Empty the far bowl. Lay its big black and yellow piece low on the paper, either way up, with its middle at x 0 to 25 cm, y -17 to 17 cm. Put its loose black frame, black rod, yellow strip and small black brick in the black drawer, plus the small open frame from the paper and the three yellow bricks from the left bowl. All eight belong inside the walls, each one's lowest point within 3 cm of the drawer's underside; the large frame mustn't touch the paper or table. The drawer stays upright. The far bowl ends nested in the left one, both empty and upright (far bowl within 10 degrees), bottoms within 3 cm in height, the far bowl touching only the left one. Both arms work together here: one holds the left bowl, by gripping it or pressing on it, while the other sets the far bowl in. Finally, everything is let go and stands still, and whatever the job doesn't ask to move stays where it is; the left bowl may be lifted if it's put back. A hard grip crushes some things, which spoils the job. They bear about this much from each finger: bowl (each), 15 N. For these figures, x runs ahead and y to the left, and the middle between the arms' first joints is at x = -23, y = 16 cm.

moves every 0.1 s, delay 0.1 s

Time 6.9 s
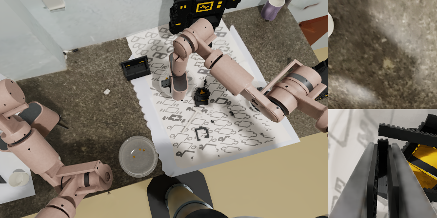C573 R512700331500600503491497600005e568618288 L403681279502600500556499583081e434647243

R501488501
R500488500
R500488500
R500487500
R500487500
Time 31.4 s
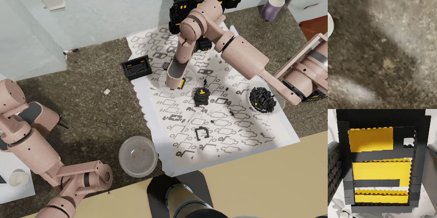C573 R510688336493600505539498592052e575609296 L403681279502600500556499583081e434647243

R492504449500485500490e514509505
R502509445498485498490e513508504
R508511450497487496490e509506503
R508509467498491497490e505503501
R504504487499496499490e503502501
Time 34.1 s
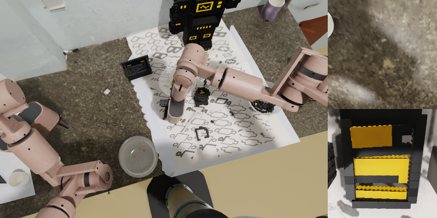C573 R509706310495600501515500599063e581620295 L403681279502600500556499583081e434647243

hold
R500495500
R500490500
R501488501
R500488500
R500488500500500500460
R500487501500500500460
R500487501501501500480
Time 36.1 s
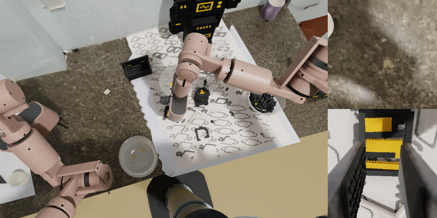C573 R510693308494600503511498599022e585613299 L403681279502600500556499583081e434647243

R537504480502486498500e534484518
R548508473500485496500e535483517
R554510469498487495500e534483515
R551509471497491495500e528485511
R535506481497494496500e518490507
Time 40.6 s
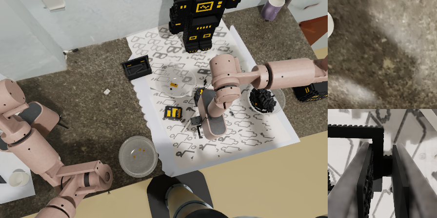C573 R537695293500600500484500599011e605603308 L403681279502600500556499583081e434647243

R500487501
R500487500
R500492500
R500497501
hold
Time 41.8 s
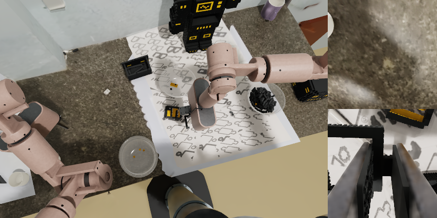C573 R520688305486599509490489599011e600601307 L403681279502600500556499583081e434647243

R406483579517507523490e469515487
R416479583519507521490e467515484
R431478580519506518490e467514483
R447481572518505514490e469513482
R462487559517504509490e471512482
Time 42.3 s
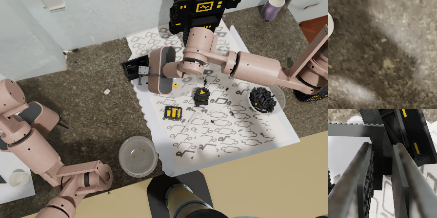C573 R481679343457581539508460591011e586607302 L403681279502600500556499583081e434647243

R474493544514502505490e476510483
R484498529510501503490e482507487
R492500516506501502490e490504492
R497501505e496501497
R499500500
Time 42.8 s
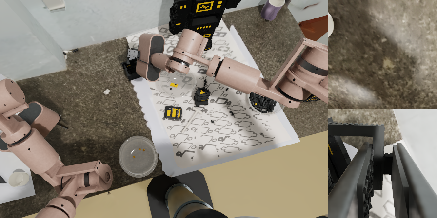C573 R469675365452566558516441580011e576612295 L403681279502600500556499583081e434647243

R499500500
hold
hold
hold
hold
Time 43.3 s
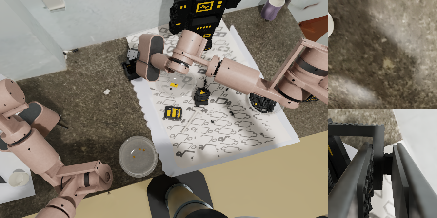C573 R469676365452565558516441579011e575612294 L403681279502600500556499583081e434647243

R500505499
R500511499
R500514499
R500515499
R500515499
R500515499
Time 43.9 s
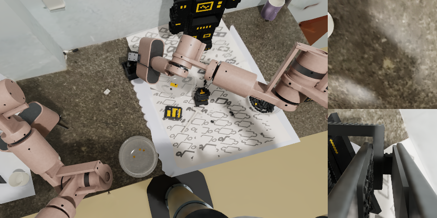C573 R469680365451565558517441579011e575614293 L403681279502600500556499583081e434647243

R500514500
R500514500
R500515499
R499515499
R499515499
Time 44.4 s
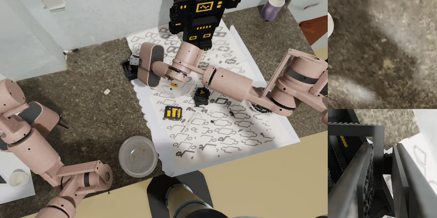C573 R469687365452565558517441579011e573617291 L403681279502600500556499583081e434647243

R500514499e495510492
R500508499e497509494
R500506499
R500506500
R500503500500500499514
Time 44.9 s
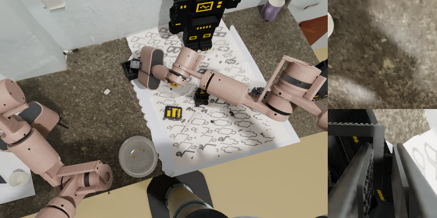C573 R469693365452565558516441579011e571620288 L403681279502600500556499583081e434647243

R500501500500500500510
hold
hold
hold
hold
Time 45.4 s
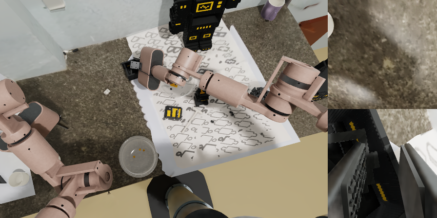C573 R469694364452565558516441579021e571620288 L403681279502600500556499583081e434647243

hold
R500494500
R500489500
R500487500
R500487500
R500487501
R501487501
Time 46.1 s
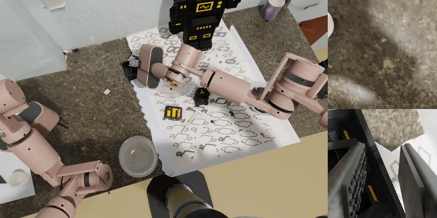C573 R468688364451565558516441579021e572619289 L403681279502600500556499583081e434647243

R501487501
R500487501e503501502
R500491500e501503500
R500498500
hold
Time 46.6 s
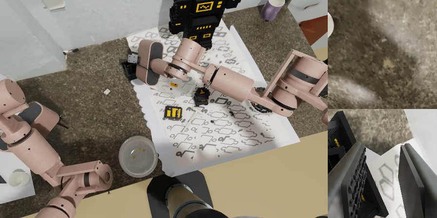C573 R468682364451565558516441579021e574618291 L403681279502600500556499583081e434647243

hold
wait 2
R504501501499501499500e500499500
R515505503496504497500e500496502
R528510504491508494500e501492504
R540512502487510491500e501489506
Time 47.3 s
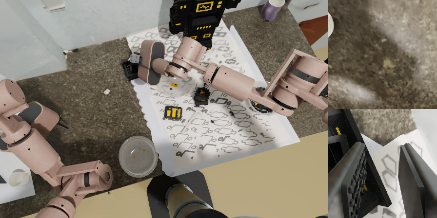C573 R472685364456569557517444581021e574617291 L403681279502600500556499583081e434647243

R547512496483512490500e503487507
R551510489480512490500e504485508
R551506479478511490500e504484509
R548499471477510491500e505483509
R542493466477509492500e504484508
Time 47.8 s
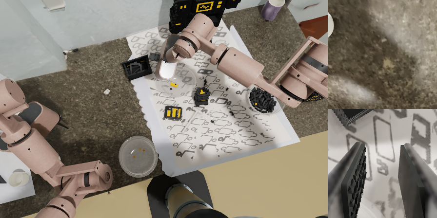C573 R497690358480591535527471592021e575611295 L403681279502600500556499583081e434647243

R535489465478506493500e503485506
R527486466481504495500e503487505
R519486472486503497500e504490505
R511491484492502498500e503494503
R504496495497501499500e500497501
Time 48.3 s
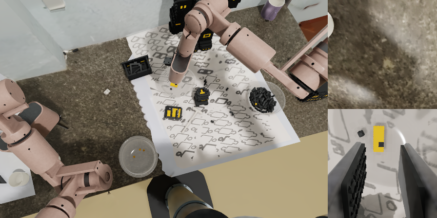C573 R512685341491599505533498594021e577604298 L403681279502600500556499583081e434647243

hold
hold
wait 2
R499511501e498504498
R499537502499499501500e491509493
R501557498497499500500e486512488
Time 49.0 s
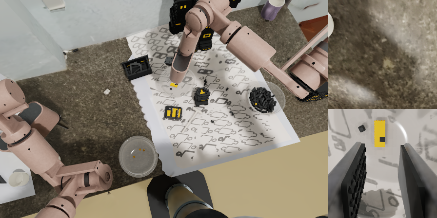C573 R513688342491600503534500594021e576604297 L403681279502600500556499583081e434647243

R504551494e486510489
R500525491e496505495
R500505498
hold
hold
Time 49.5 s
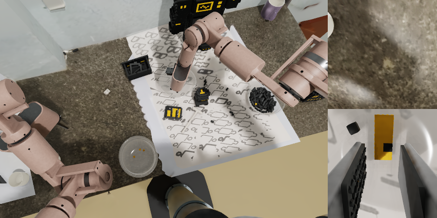C573 R514703340492600501533502594021e572608294 L403681279502600500556499583081e434647243

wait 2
R500503501501500499500
R499507502502499499500
R499507501
R499505500
R500505500
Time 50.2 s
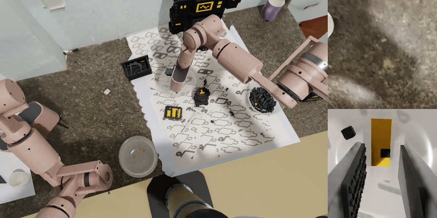C573 R514705341493600503533500594021e570607293 L403681279502600500556499583081e434647243

R499505500
R499503500
hold
R499500499500500500479
R500500499500500500479
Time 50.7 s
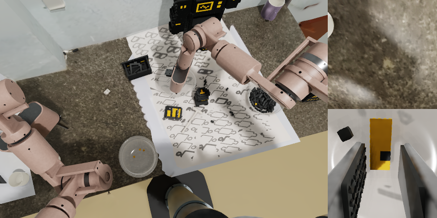C573 R513707341493600503533500594016e568605292 L403681279502600500556499583081e434647243

R500500500500500500490
R500500501500500500490
R500500500500500500490
R500497500
R501494500
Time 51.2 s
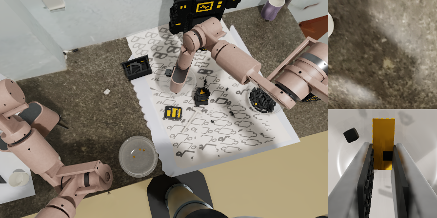C573 R513707341493600503533500594011e569606292 L403681279502600500556499583081e434647243

R501490500
R501487500e512515505
R502488500
R502488500
R501487501
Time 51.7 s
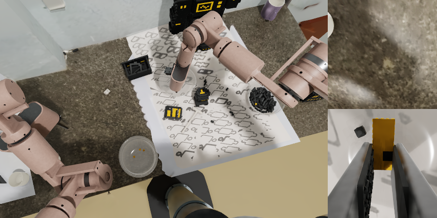C573 R513701340493600503532500595011e573609294 L403681279502600500556499583081e434647243

R501487501
R501487500
R501486500
R501486501
R501486501
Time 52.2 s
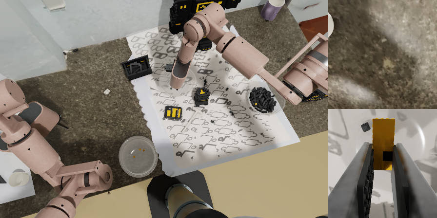C573 R513694340493600502532500595011e575609296 L403681279502600500556499583081e434647243

R501486501
R501486500
R501491500
R501497501
hold
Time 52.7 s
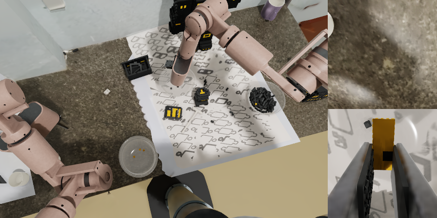C573 R513689340493600503532500595011e576607297 L403681279502600500556499583081e434647243

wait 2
R494501502501499501490e497500498
R477505508505495506490e496506496
R457507515510491512490e496515493
R442505520514488516490e495522490
R435500524517487519490e494525487
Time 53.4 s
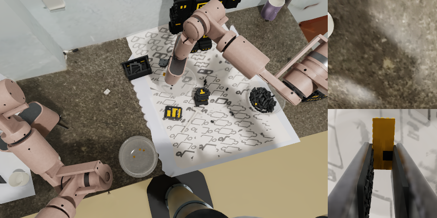C573 R505690344484598510526495596011e575610296 L403681279502600500556499583081e434647243

R435493527519488520490e494527486
R443487528520491518490e494525485
R453483525518494515490e494521485
R467484519515496511490e495517488
R482489512509498507490e498511492
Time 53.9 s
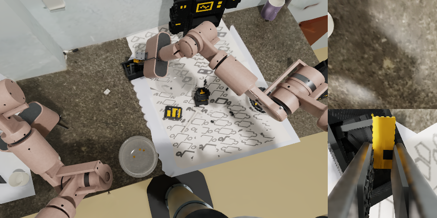C573 R474684360450578536512465593011e572622289 L403681279502600500556499583081e434647243

R493496504504499503490e499505497
hold
hold
hold
hold
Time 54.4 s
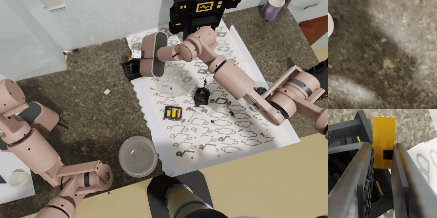C573 R470682362446574540512459591011e572625287 L403681279502600500556499583081e434647243

R500503500500495500490
R500506501501490500490
R500507502500490501490
R500506502500490501490
R500509501500495501490
R500512501
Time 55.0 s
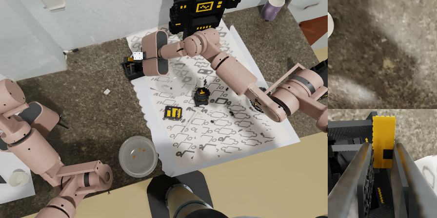C573 R469685362439573532497458591011e572623288 L403681279502600500556499583081e434647243

R500514500
R500514499
R500508499
R500508499
R500510500
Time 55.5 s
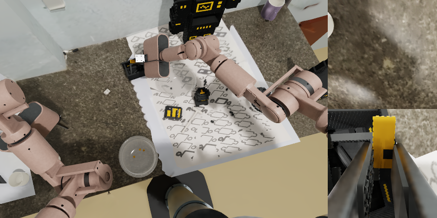C573 R470691362439573532497458591011e572623288 L403681279502600500556499583081e434647243

R500509500e499494502
R500508500e498493502
R500507501
R500508500
R499505500
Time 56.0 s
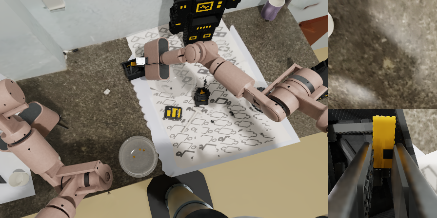C573 R470696362440573532497458591011e571621288 L403681279502600500556499583081e434647243

R500504500
R499504500
R500503500500500500514
R499500499499500500510
hold
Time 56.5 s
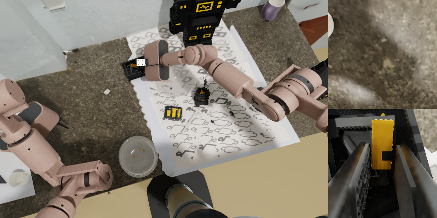C573 R470698362439573532497458591019e569619288 L403681279502600500556499583081e434647243

Re502505499
Re503507499
hold
hold
R501494501
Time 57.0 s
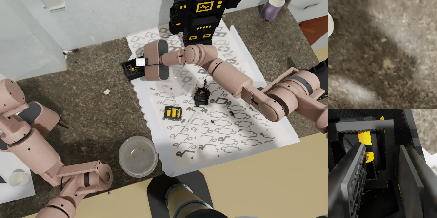C573 R470698362439573531497458591021e569619288 L403681279502600500556499583081e434647243

R501488501
R501486501
R501486501
R501492501e508502504
R501498501e506501504
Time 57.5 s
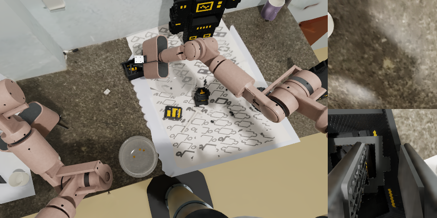C573 R469692362439573531497459591021e571621288 L403681279502600500556499583081e434647243

R502500501
hold
hold
hold
hold
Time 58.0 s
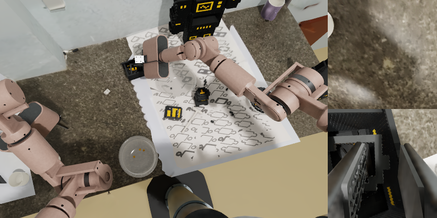C573 R469692362439573531496458591021e572621289 L403681279502600500556499583081e434647243

hold
R501500498e502501500
R504499491497499498500e503497503
R509498482493496494500e502490506
R516495476491495490500e501483509
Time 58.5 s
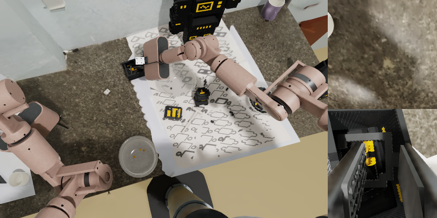C573 R470692360440574529496461592021e573622289 L403681279502600500556499583081e434647243

R525493472489496487500e504479512
R537494471489497484500e507477513
R546492473489498482500e508475513
R554491476490499480500e507474512
R556488480491501480500e506475511
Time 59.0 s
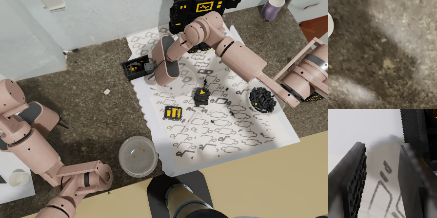C573 R488689343462592507484486598021e575611295 L403681279502600500556499583081e434647243

R553487485493502482500e506478509
R543488490495503486500e506483507
R527492495498502491500e504490504
R511496498500500496500e501496502
R502499500
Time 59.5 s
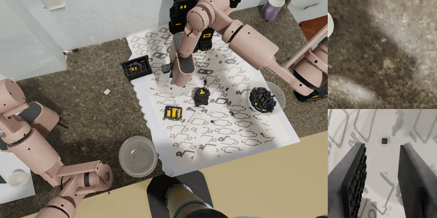C573 R509684337486599498486500599021e578602299 L403681279502600500556499583081e434647243

hold
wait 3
R497510501e496503497
R494533503500501501500e488508491
R494551501e483513486
R498546497e486511488
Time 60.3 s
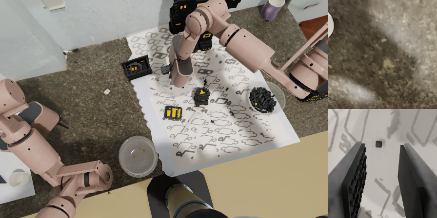C573 R508692339486599499486499599021e575603297 L403681279502600500556499583081e434647243

R499522495e494505494
R499505498
hold
hold
hold
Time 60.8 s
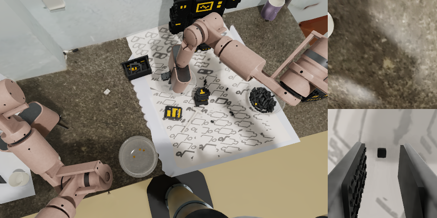C573 R508701338486599498487500599021e572606294 L403681279502600500556499583081e434647243

hold
R498504500500499501500
R496508499500498502500
R497509499
R499509499
R499507499
R499506499
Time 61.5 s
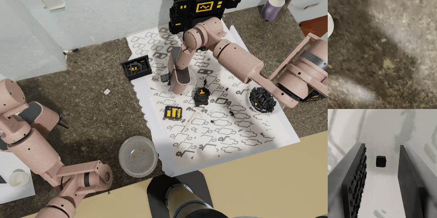C573 R507705338484599498485499599021e570606293 L403681279502600500556499583081e434647243

R499503499
hold
R499501500499500500489
R500502500500500500489
R500501500500500500495e502507501
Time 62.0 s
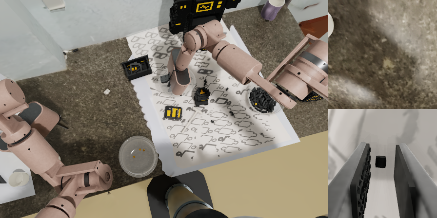C573 R507706338484599498485499599015e568605292 L403681279502600500556499583081e434647243

R499501500e503508501
hold
hold
R500500500499500500489
R500500500499500500489
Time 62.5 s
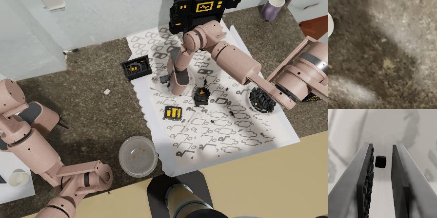C573 R506707337484599498485499599008e568606292 L403681279502600500556499583081e434647243

hold
hold
hold
R500497500
R500494500
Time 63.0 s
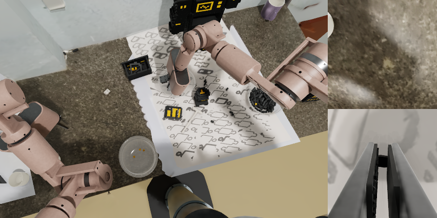C573 R506706337484599498485499599005e568605292 L403681279502600500556499583081e434647243

R501491501e512517504
R502488501e516521506
R504489501
R504488502
R503487503
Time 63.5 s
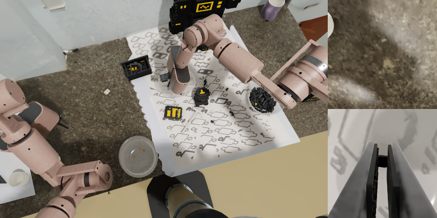C573 R506701337484599497484500599005e572610294 L403681279502600500556499583081e434647243

R503487504
R503486504
R503486503
R503486504
R502486504
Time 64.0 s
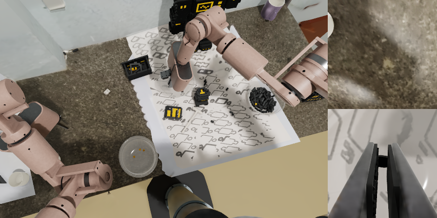C573 R507695336484599497483500599005e575610295 L403681279502600500556499583081e434647243

R502486504
R502486504
R502486504
R502485504
R502491505
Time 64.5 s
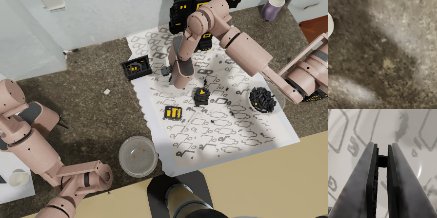C573 R508688336484599497483501599005e577609297 L403681279502600500556499583081e434647243

R501496505
R501498504
R501499504
R501499504
R500498504
R500499502
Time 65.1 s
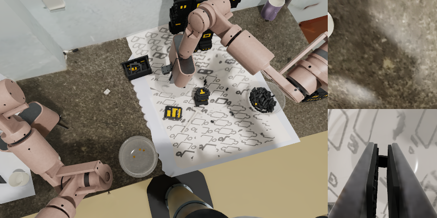C573 R508687337484599497484500599005e577609297 L403681279502600500556499583081e434647243

hold
hold
hold
R496501501501500501496e499502499
R483504504502497505496e498505497
R467507507504494511496e496510495
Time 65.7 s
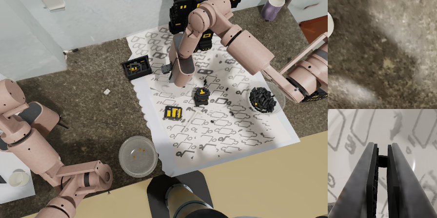C573 R508687338484599498484499599005e577609297 L403681279502600500556499583081e434647243

R455507509506494516496e496515493
R448508513508494519496e495519491
R446507518509494520496e492519488
R449505521511496519496e490519486
R456504523512498518496e492520486
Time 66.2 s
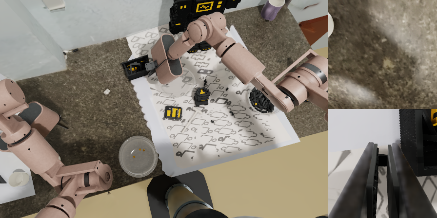C573 R483689347453588509475477594005e574617292 L403681279502600500556499583081e434647243

R465504525513500516496e494519487
R475505525512502512496e494517488
R484505522510503509496e494513489
R489504516507503507496e496510491
R495504510504502503496e498506495
